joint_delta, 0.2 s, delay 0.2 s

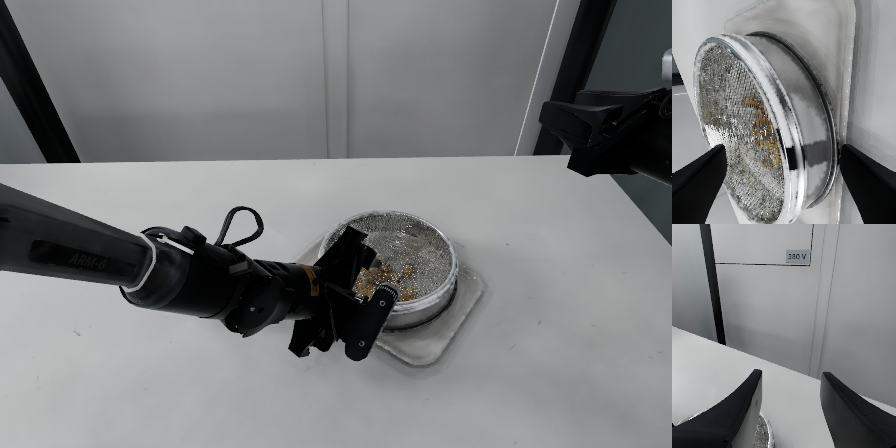R joints -19 84 -43 -67 -58 49, 398 -256 296, 86 50 -5, 50 -86 -1, 40. L joints -42 116 -61 1 -10 89, 369 -44 55, 56 -49 -67, -50 44 -74, 86. Camera -1 -31 488, 76 2 -65, 1 -100 -2

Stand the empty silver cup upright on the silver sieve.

R500500500500500500501 L503438531518552470509
